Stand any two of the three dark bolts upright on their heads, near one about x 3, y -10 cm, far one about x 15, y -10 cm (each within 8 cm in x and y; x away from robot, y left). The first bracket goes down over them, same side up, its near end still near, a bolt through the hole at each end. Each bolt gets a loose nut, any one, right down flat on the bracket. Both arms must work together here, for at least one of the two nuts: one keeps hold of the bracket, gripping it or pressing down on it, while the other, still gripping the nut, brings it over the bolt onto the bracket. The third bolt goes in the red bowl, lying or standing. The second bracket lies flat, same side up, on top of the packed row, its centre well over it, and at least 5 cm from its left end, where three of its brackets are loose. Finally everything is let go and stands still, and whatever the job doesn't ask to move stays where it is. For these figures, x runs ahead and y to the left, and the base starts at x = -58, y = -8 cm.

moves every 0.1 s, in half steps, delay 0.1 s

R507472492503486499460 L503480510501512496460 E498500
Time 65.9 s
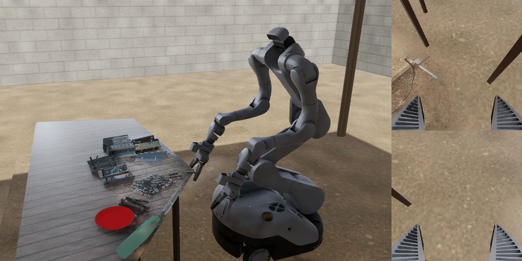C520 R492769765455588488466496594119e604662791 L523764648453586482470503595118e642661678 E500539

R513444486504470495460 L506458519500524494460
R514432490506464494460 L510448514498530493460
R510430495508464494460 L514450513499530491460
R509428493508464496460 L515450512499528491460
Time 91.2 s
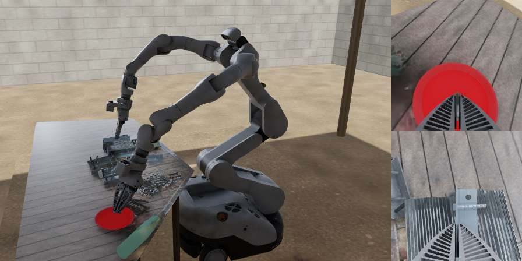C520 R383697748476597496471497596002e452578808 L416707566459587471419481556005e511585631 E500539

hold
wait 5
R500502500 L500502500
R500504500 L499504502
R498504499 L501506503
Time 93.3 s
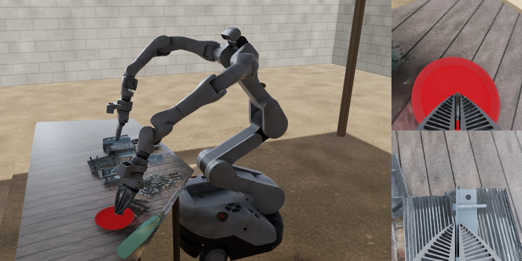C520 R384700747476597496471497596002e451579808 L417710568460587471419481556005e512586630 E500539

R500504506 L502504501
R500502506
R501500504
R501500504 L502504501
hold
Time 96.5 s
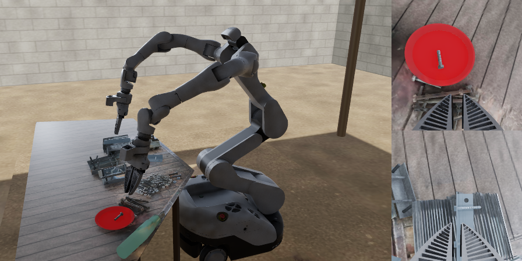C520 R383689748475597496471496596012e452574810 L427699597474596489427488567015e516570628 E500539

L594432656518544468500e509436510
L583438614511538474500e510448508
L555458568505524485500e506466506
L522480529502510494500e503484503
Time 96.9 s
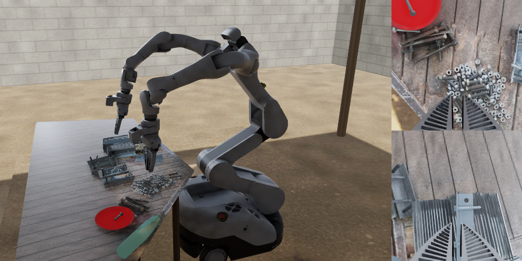C520 R383689748475597496471496596012e452574810 L445689626495600504446494584015e518559629 E500539

L500492511
L497498508
L498500506
L498500506
L498500506
L498500506
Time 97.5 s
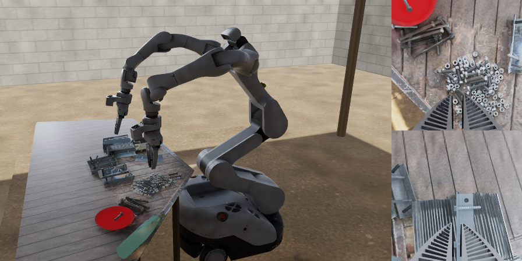C520 R383689748475597496471496596012e452574810 L446687628497600504448495586015e518557629 E500539

hold
hold
hold
L507516522502506494500e484508509
L531554576504520482500e448526535
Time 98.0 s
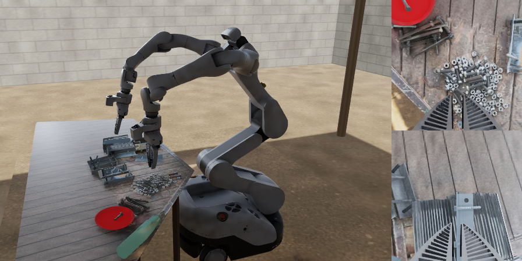C520 R383689748475597496471496596012e452574810 L447688629497600505449494586015e516558631 E500539

L563594641507538467500e413548567
L588610677510548459500e398568591
L596602674511544462500e412572594
L576568620507530473500e446552568
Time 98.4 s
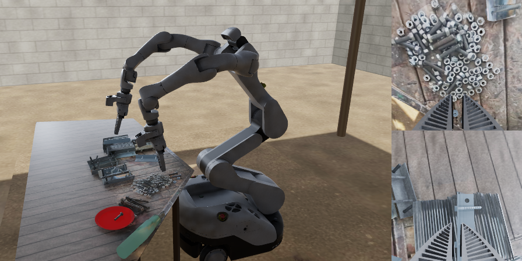C520 R383689748475597496471496596012e452574809 L460705657520598509471498596015e503567642 E500539

L539532552502514488500e479524531
L511510510
L503502497
L501502496
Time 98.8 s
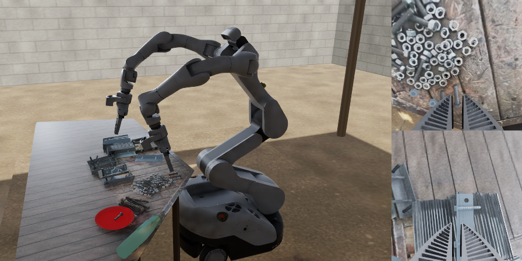C520 R383689748475597496471496596012e452574810 L467711668529595509480497598015e497573650 E500539

L501502496
L501502496
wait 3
L501504498500500500506
L500508500500500500505
L498510499
L497508501
L497506503
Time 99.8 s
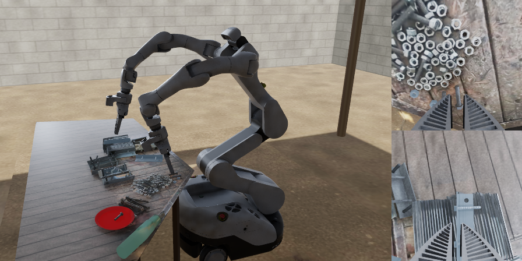C520 R383689748475597496471496596012e452574810 L467713668530595508480498598019e496574650 E500539

L497506503
L497506503
L497506503
L497504503
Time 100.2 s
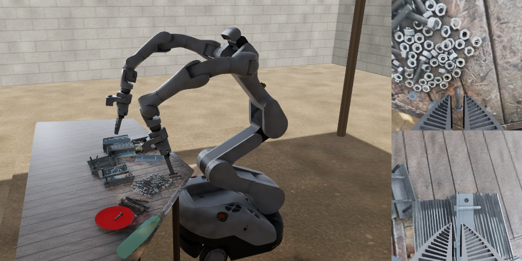C520 R383689748475597496471496596012e452574810 L467714668530595508480498598019e496575650 E500539

L497504503
L495506502
L495506502
L497506501
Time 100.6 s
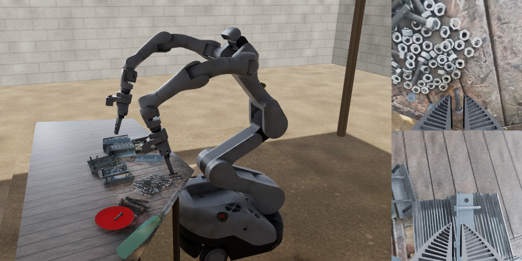C520 R383689748476597496471496596012e452574810 L467716668530595508480498598019e496576651 E500539

L497504501
L497504503
L497504503
L497502503
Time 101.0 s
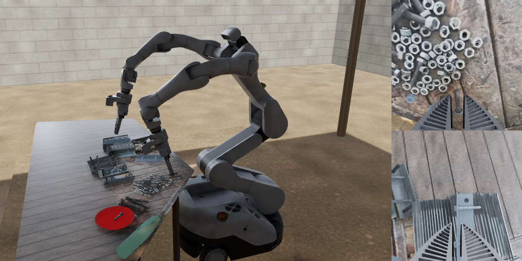C520 R383689748476597496471496596012e452574810 L467717668530595508480498598019e496576651 E500539

L495500502
L495500502
hold
hold
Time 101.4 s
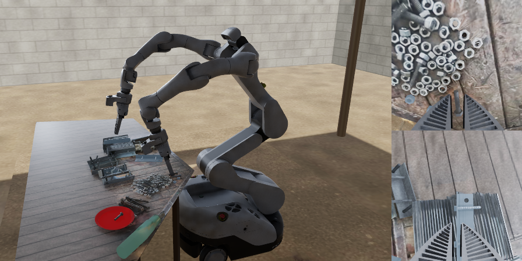C520 R383689748476597496471496596012e452574810 L467717668530595508480498598019e496577651 E500539

hold
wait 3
L500500500500500500495
L500500500500500500495
L500500500500500500495
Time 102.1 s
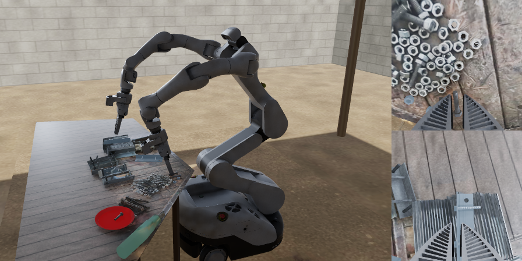C520 R383689748476597496471496596012e452574810 L467717668529595508480498598016e496577651 E500539

L500500500500500500495
L500500500500500500495
L500500500500500500495
L500500500500500500495
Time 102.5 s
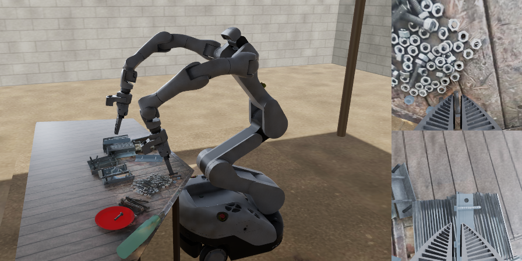C520 R383689748476597496471496596012e452574810 L467717668529595508480498598008e496577651 E500539

L500500500500500500495
L500500500500500500495
L500500500500500500495
L500500500500500500495
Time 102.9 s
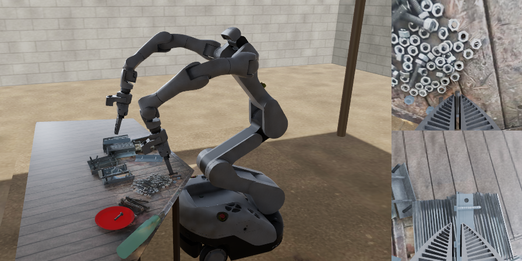C520 R383689748476597496471496596012e452574810 L467717668529595508480498598006e496577651 E500539

L500500500500500500507
hold
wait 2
L500482500501506515490
L498462499504510531494
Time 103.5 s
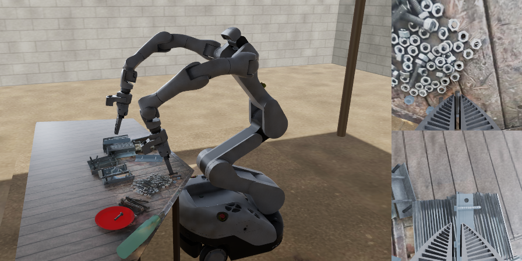C520 R383689748476597496471496596012e452574810 L467717668528596508481497598006e497575649 E500539

L485454505506508536494
L478458509506508536494
L475468512506508536494
L473474516509508535494
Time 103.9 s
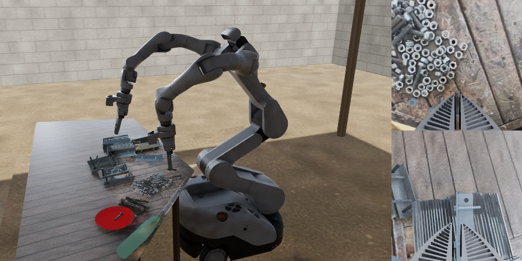C520 R383689748476597496471496596012e452574810 L464709670504599509491491599006e511564633 E500539

L476480515507508534494
L478482515507508534494
L477486517507510534494
L477488517507508534494
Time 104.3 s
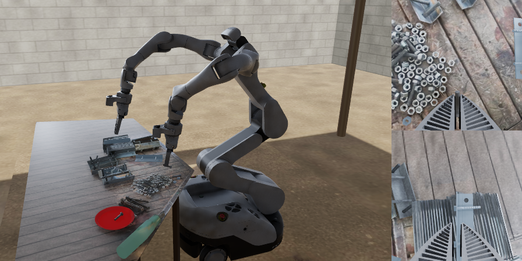C520 R383689748476597496471496596012e452574810 L459705673480597514503486599006e526563623 E500539

L477490517507508534494
L479494518507508534494
L481498519508508532494
L481500519508508532494
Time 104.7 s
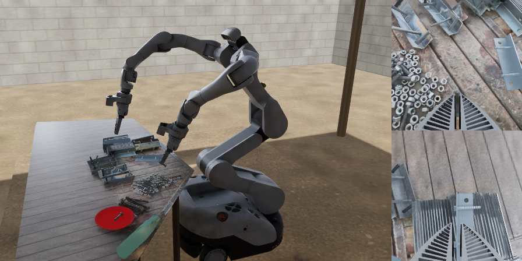C520 R383689748476597496471496596012e452574810 L453703676457588520515485598006e539570616 E500539

L481500517508508532494
L484502516508508532494
L482502515508510532494
L483506513508508532494
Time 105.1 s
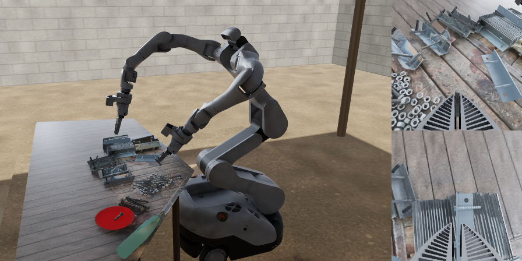C520 R383689748476597496471496596012e452574810 L448701680438573528527486595006e546579614 E500539

L483510511506508532494e477542505
L489514513507508530494e461542510
L484502509504506520494
L494512511503506516494
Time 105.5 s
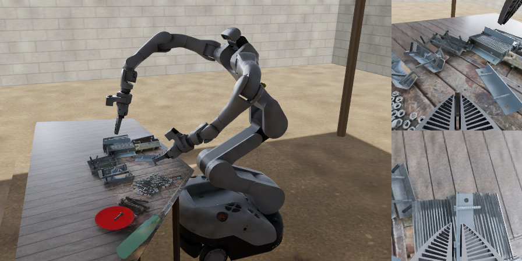C520 R383689748476597496471496596012e452574810 L444701682425556534535490593006e544587614 E500539

L490510511503508522494
L494516511504508520494
L499518510505506517494
L497516509504506514494
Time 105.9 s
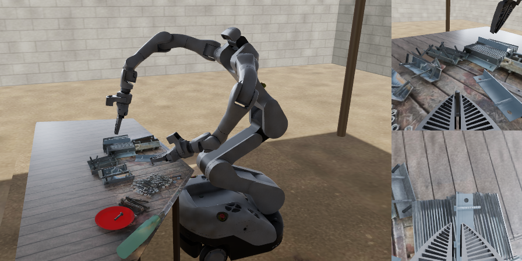C520 R383689748476597496471496596012e452574810 L441701683419544539541494591006e539596617 E500539

L499516510502506513494
L497514509502504513494
L498514506503502510494
L500514506502502507494
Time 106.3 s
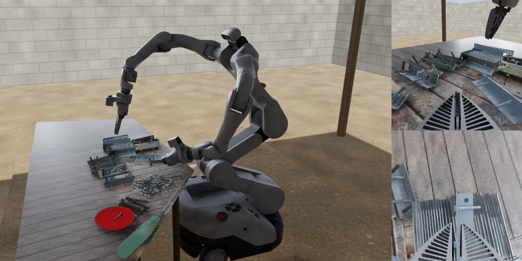C520 R383689748476597496471496596012e452574810 L439703685416534543544497590005e535604620 E500539

L500512506
L501512504501502504494
L497508501
L501512503501502503494
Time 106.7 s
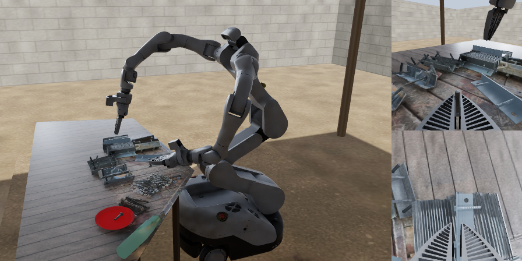C520 R383689748476597496471496596012e452574810 L439704686416531544546498589005e533609622 E500539

L499508502501502504494
L498508499
L499508502501500503494
L497506501501500504494
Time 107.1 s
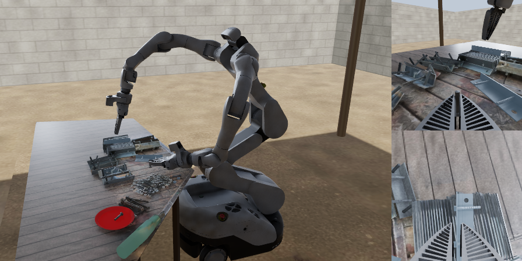C520 R383689748476597496471496596012e452574810 L439705686415528545547499588005e533612624 E500539

L499508502
L499508502501502503494
L498506499
L499508497501500503494
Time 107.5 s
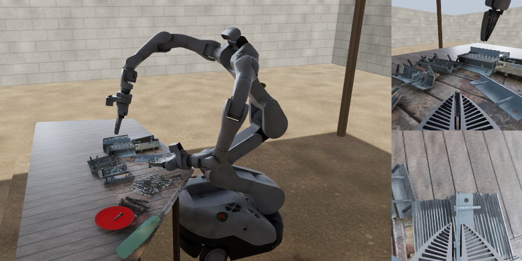C520 R383689748476597496471496596012e452574810 L438706687415526546548500588005e532615625 E500539

L498506499
L498508499501500504494
L496506499
L502506501
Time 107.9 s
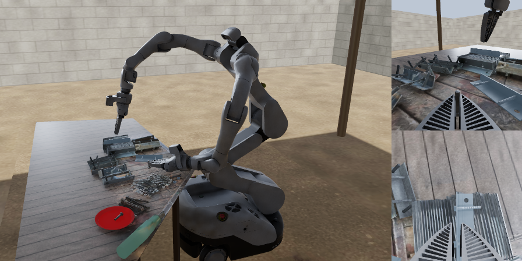C520 R383689748476597496471496596012e452574810 L438707687415524547548501588005e531618627 E500539

hold
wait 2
R510502497 L501502498500500500518
R520502496 L501502498500500500518
R518502496 L504490495500498494514
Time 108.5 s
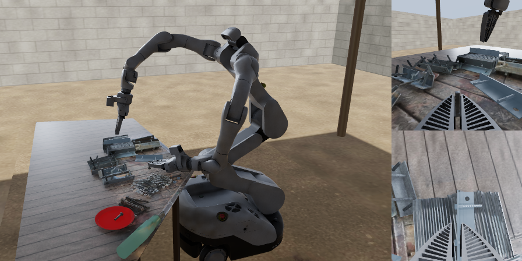C520 R385689747476597496471496596012e452574810 L438708687415523547548501587014e531618627 E500539

R511502500 L508480494498496489500
R508502501 L505472485496494488500
R510502501499502502500 L505468487496496488500
R510502501e505506517 L505468487498496489500
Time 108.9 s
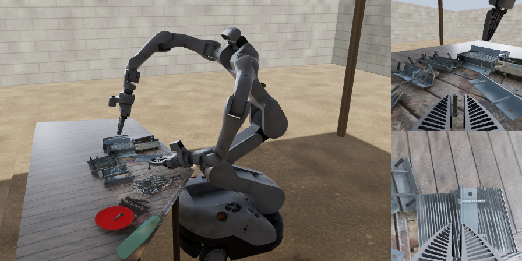C520 R388690747476597496471496596012e453574812 L441704687416531545547498588021e534610622 E500539

R506500502 L500476487498496493500
R507502498 L506486483496494486500
R512504496499500502500 L515494480496492475500
R515502495 L512484477495492477500
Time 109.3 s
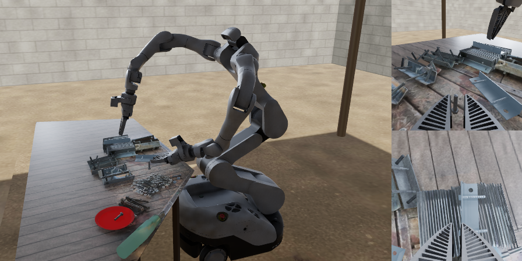C520 R391690747475597496471496596012e453574814 L443702685419540542543494590021e539599617 E500539

R516502497499498504500 L512484477494490475500
R520502498 L515490476494488468500
R515502501 L504488482495492479500
R511502500 L504490482495494479500e505450498
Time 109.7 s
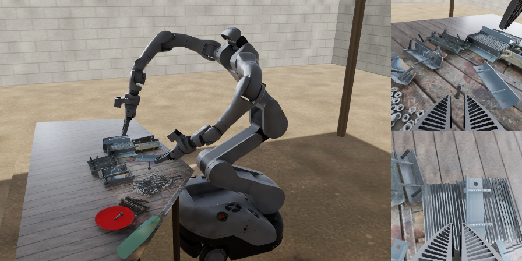C520 R395691745474596495470497595012e454574816 L447701681426557535536489593021e546586614 E500539

R517504500 L520502479494490468500e500444500
R513502500 L502488488496494482500
R513502500499500504500 L508492490496496482500
R519504500 L521506482494492468500
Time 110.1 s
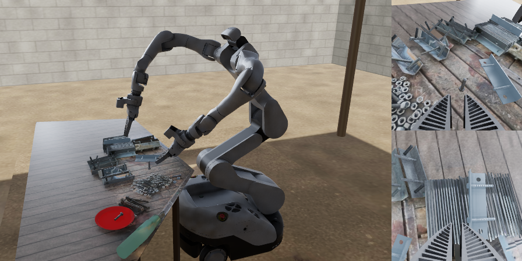C520 R398691745474596495470497595012e455574817 L449701678435570530528486595021e546578614 E500539

R515504501e501488503 L510498489495496479500
R513502500e501484498 L512500489495496479500
R518498491 L523508483494490468500
R515500493 L513502488495496479500
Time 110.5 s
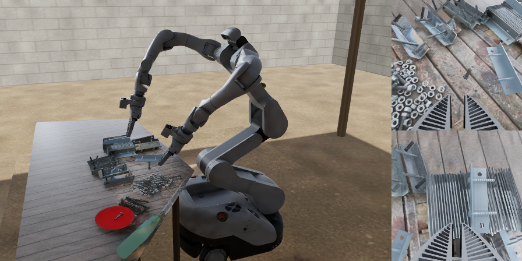C520 R402692744472596495470497595012e455572819 L453703675448582524519483597021e543570615 E500539

R516504497499500502500 L515504486495496479500
R522504499 L524508481494492468500
R515502501 L514504484493496478500
R511502500e501486498 L514506484493496478500
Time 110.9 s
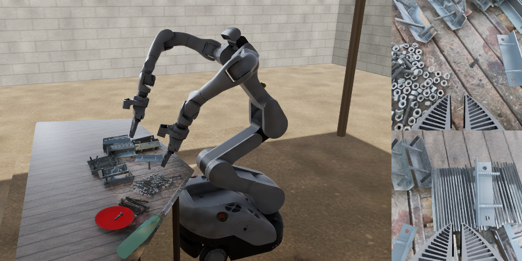C520 R406693743472596494469497595012e456572819 L456704673463591519511484598021e535564619 E500539

R517504500501500504500e501484496 L523508483494492468500
R513498492 L514504484495496477500
R513500494 L516506484495496479500
R513502498 L522508485495492473500
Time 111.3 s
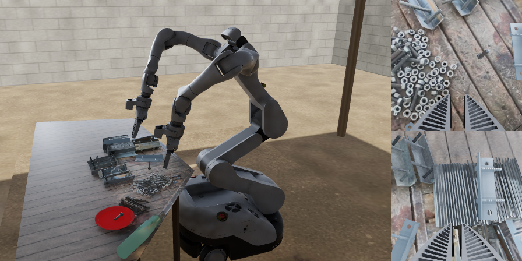C520 R410693743471595494469497595012e456570819 L459705670478596515503485599021e526559624 E500539

R515504499 L518508485495494477500
R513504500 L518508485495496479500
R513502500499500502500e501484496 L519508488495496477500
R513504500e500482494 L517508489497496478500
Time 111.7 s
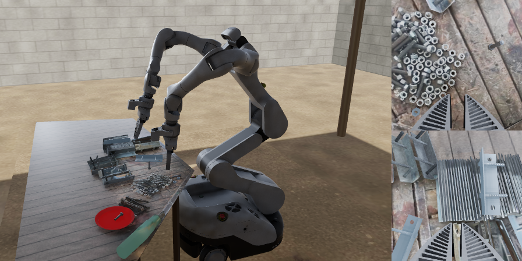C520 R413694742471595494469497595012e456570819 L462707668494599512496488599021e517558630 E500539

R509498493 L514508490498496482500
R508500496 L514508490497496484500
R509502499 L513508492497498484500
R510502501499502502500 L513506494496498486500
